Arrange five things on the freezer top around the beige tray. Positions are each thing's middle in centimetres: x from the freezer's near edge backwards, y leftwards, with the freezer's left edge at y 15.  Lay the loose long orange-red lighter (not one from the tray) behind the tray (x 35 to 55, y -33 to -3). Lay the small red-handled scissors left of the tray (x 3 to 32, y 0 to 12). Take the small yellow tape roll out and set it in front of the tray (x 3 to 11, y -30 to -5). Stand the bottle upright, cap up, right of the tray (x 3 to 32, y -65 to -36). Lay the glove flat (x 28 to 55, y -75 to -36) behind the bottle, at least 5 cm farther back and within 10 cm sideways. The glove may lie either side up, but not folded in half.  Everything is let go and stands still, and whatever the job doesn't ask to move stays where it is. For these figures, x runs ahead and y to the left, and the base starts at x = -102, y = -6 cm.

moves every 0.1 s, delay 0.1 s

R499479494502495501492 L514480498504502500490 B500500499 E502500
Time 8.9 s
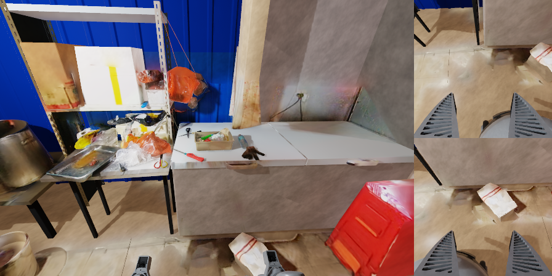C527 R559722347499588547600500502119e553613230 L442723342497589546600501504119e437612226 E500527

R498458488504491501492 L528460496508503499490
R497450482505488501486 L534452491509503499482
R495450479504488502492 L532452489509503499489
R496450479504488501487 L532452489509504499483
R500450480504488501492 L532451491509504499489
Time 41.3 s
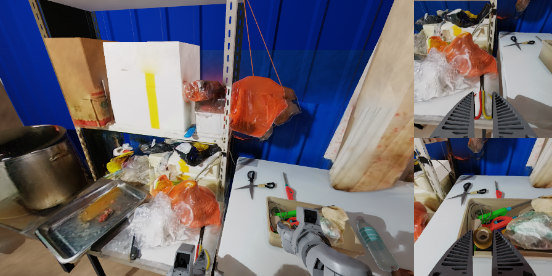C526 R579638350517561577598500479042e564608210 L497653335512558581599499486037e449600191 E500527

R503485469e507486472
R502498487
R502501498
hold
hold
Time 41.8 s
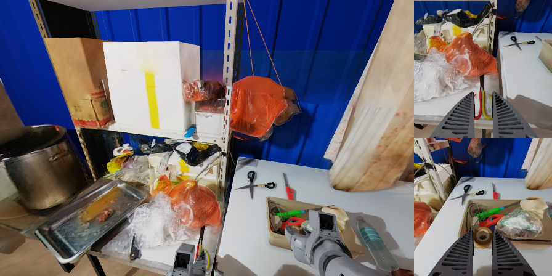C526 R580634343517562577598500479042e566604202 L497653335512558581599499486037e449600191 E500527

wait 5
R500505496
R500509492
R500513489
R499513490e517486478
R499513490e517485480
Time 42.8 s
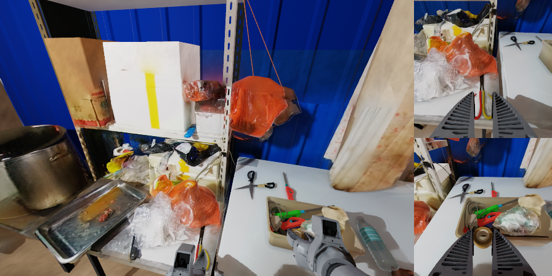C526 R581637340517561577598500478042e569600196 L497653335512558581599499486037e449600191 E500527

R498513489
R498514488
R499513490
R498513491
R498514491
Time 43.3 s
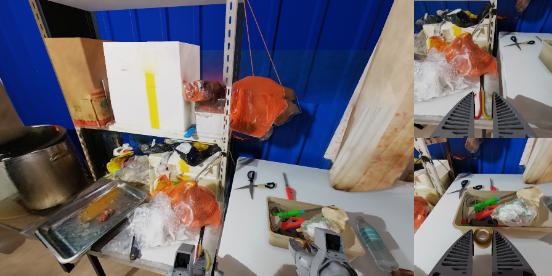C526 R581643335517561577598500478042e575594188 L497653335512558581599499486037e449600191 E500527

R498515491
R498513491
R498514493
R498515494
R498516494
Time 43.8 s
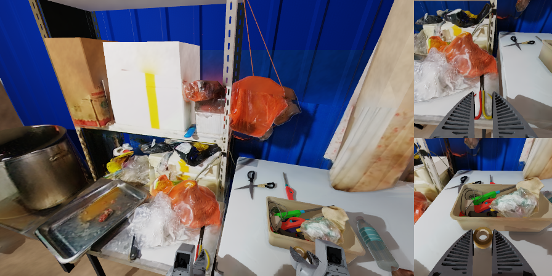C526 R582649332517562577598500478042e576590184 L497653335512558581599499486037e449600191 E500527

R498514494
R498514495
R498515497
R498516497
R497514497
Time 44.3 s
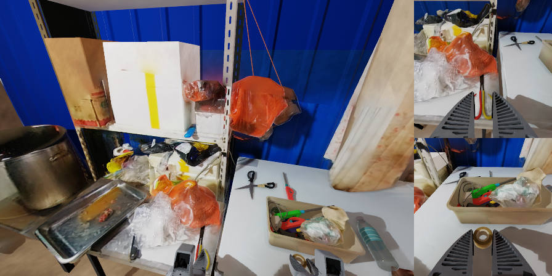C526 R582656330517562577598500478042e577588182 L497653335512558581599499486038e449600191 E500527

R497514498
R497515500
R497516500
R497513501
R497508502
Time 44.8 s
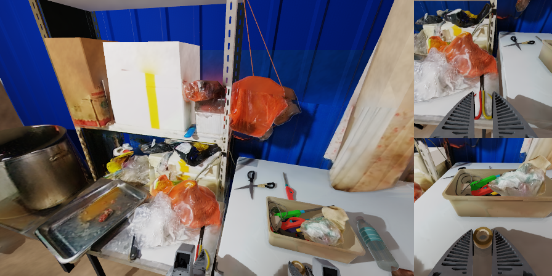C526 R582663329517562576598500478042e577588182 L497653335512558581599499486038e449600191 E500527

R497504502
R496501502501499500521
R496500502501499500521
R497500501500499500514
R497501500
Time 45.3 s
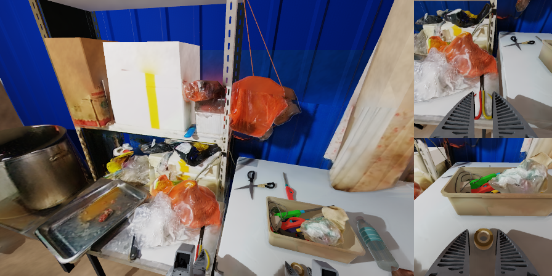C526 R582664329517561577598500478061e577588182 L497653335512558581599499486038e449600191 E500527

R497501500
R497500501
R498500500
R505479501
R511458502500501500500
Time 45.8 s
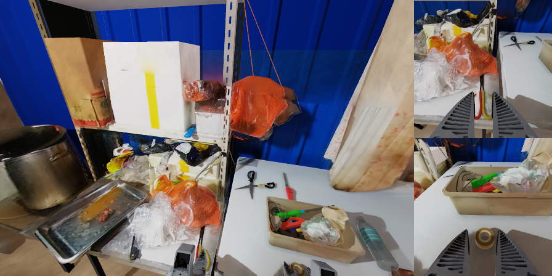C526 R582661330516562577598500479062e577589183 L497653335512558581599499486038e449600191 E500527

R529457502499503500500
R543467502498504501500
R547471504498504501506
R545470506499503501506
R545469507499503501507e513525531
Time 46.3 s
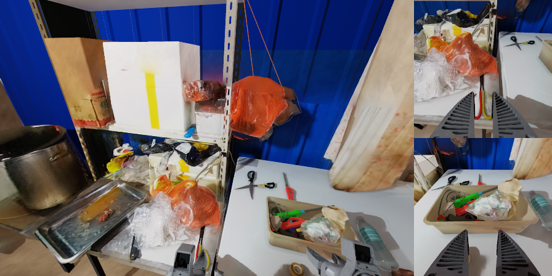C526 R603644332521564574596499474067e580594190 L497653335512558581599499486038e449600191 E500527

R545469507499503501500
R547468508499504501505
R547469509499504501500
R547468510499504501505e550506541
R548467510499503500500e563487525
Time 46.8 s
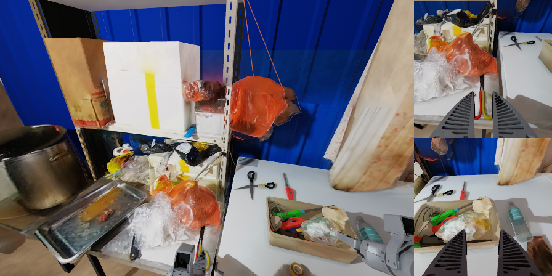C526 R625629335523567571595501468074e592602208 L497653335512558581599499486038e449600191 E500527

R554467508499504499505
R553466508499504499500
R551467507498503500505e555461506
R551467507498503500500e552453502
R549470506498503500505
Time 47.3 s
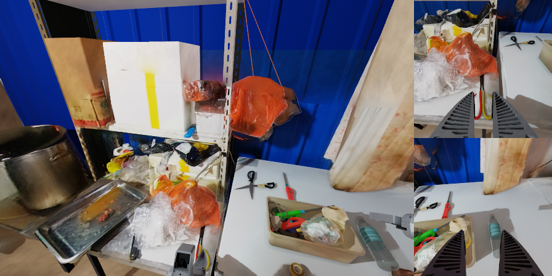C526 R653612340528569567592500461081e619588218 L497653335512558581599499486038e449600191 E500527

R547471506498503500500
R547470506498503501505e532457510
R547469506498503501500e530453509
R527484503
R506496501
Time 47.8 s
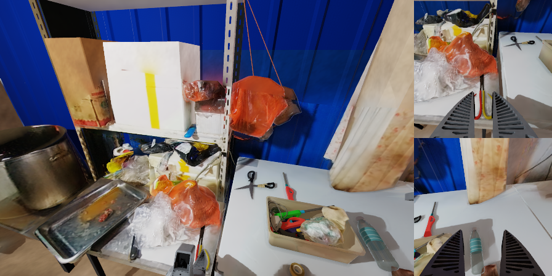C526 R673600343531570564590500457086e632573222 L497653335512558581599499486038e449600191 E500527

hold
hold
hold
hold
hold
hold
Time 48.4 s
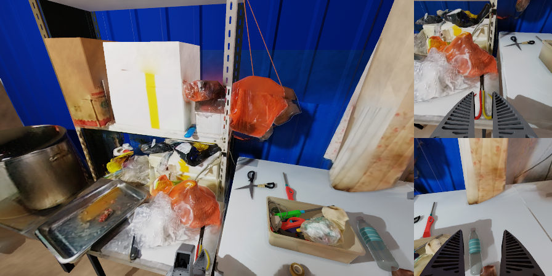C526 R672600343531571564590500457086e633572224 L497653335512558581599499486038e449600191 E500527

hold
R499503503e500500503
R495514511499498502500e501503510
R490529521497496505500e502506520
R487539529496494506500e503507529
R485545532494492506500e503506534
R485548531492492505500e503504538
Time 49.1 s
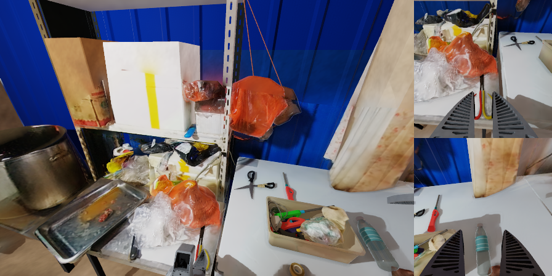C526 R666617352519578560593505465086e633573232 L497653335512558581599499486038e449600191 E500527

R490547526491493504500e503501539
R497544520491494503500e502498537
R505538511490495501500e502495534
R511531504490497499500e503493530
R516522499491498499500e502492524
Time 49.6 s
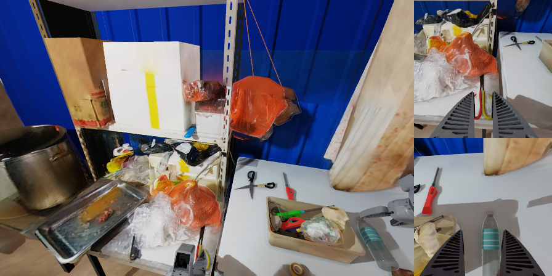C526 R664643357509589544596503474086e633573248 L497653335512558581599499486038e449600191 E500527

R517513497493499498500e502492518
R513505498496500498500e501495510
R507501500e501498504
R503501500
hold
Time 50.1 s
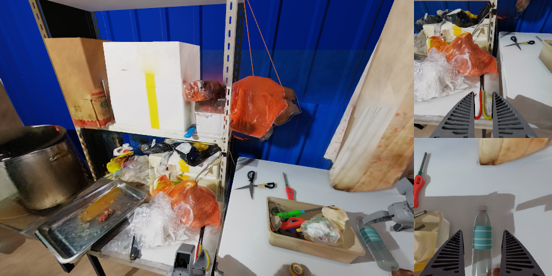C526 R668646356510591539597500474086e634571254 L497653335512558581599499486038e449600191 E500527

hold
hold
hold
hold
hold
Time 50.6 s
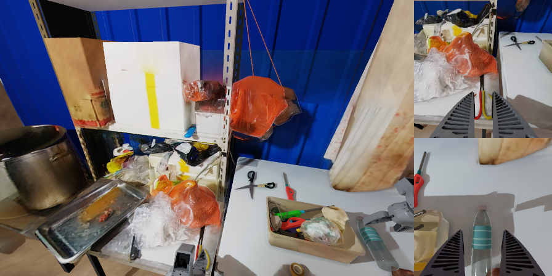C526 R668646356511591539597500474086e634571254 L497653335512558581599499486038e449600191 E500527

R501505503
R501511505
R502511508500501500500
R502505507e503491502
R502503508501501501500e504489502
R504509504499501500500
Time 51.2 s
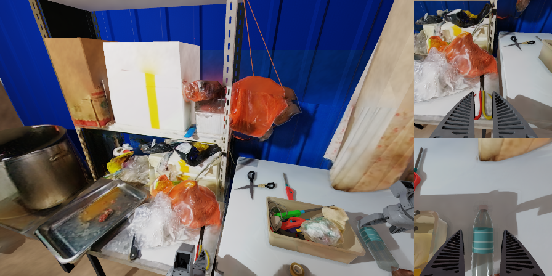C526 R669651358511592538596499474086e634570256 L497653335512558581599499486038e449600191 E500527

R501513505
R499503509
R500504507501501501500
R500510503499501501500
R500512504
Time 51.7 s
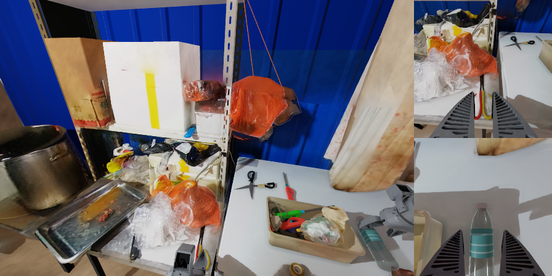C526 R668658358510593535596500473086e634570258 L497653335512558581599499486038e449600191 E500527

R501504506
R500507504499500500500
R500512502
R499510505499500501500
R499507503
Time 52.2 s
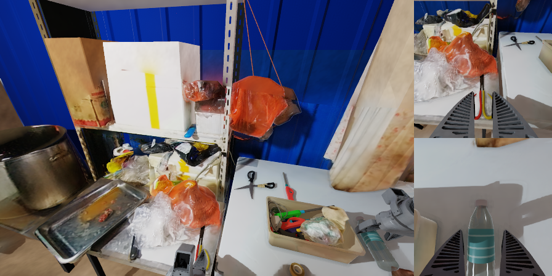C526 R669664358510594532596499473086e633572261 L497653335512558581599499486038e449600191 E500527

R499501505
R499503502
R499503501500500501495
R499501501501500500495
R500499502501500500490
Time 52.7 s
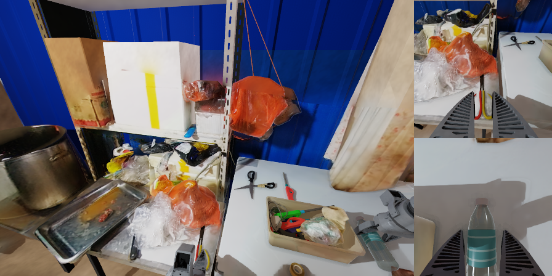C526 R669665359510594533596499473081e632572262 L497653335512558581599499486038e449600191 E500527

R499500501500500500490
R499500501500500501490
R500500501500500500490
R500501500500500500490
R500500500500500500490
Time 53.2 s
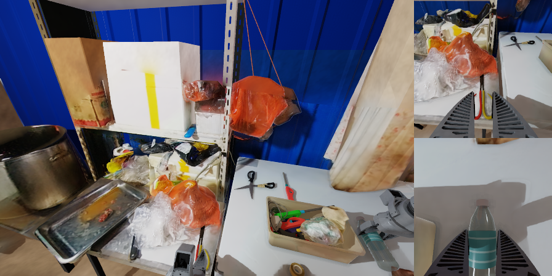C526 R669665359510594533596500473059e632572262 L497653335512558581599499486038e449600191 E500527

R500500500500500500490
R500500500500500500490
R500500500500500500490
R500500500500500500495
R500500500500500500495
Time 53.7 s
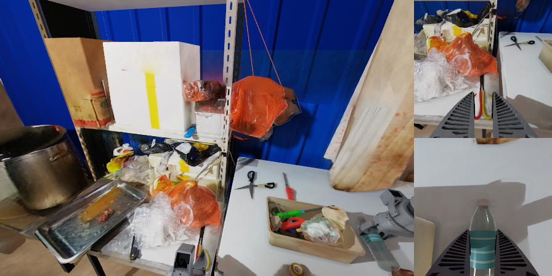C526 R669665359510594533596500473056e632573260 L497653335512558581599499486038e449600191 E500527

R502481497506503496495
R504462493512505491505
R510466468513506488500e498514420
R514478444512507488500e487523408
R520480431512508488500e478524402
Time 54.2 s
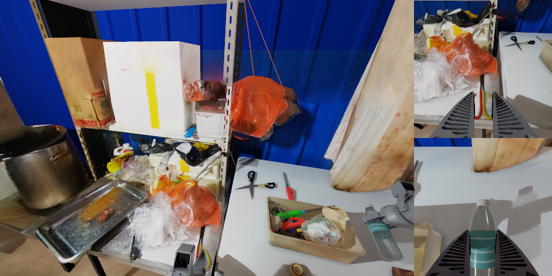C526 R672647359522583551594495466056e631575241 L496653335512558581599499486038e449600191 E500527

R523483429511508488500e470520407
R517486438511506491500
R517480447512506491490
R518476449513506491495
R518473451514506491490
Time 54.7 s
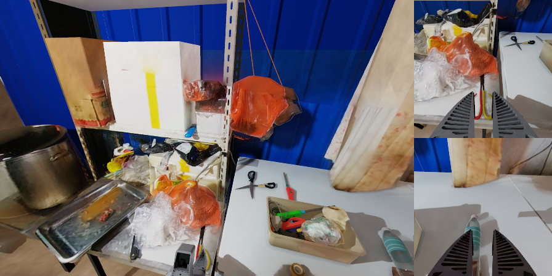C526 R684634331543563564588487454040e619581205 L497653335512558581599499486038e449600191 E500527

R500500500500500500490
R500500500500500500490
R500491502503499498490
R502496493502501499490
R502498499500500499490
